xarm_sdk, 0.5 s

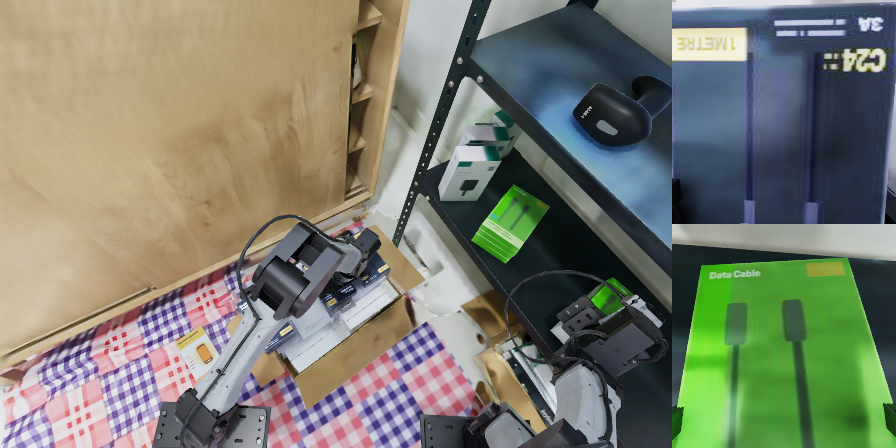R 206 -492 492, 49 -64 -59, -79 -61 1, 88. L 372 44 235, 19 23 -95, 58 -81 -8, 87. Camera -8 31 1226, 49 1 -87, 4 -100 2
right.set_servo_cartesian([206.4, -491.6, 492.0, 179.3, -53.9, -51.5])
right.set_gripper_position(763)
left.set_servo_cartesian([371.5, 44.3, 234.7, -175.4, -16.9, 34.4])
left.set_gripper_position(752)

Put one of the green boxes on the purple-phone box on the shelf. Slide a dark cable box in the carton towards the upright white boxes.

right.set_servo_cartesian([212.9, -504.1, 475.4, 178.9, -53.3, -49.3])
right.set_gripper_position(580)
left.set_servo_cartesian([373.7, 39.0, 237.5, -176.2, -17.3, 34.7])
left.set_gripper_position(529)
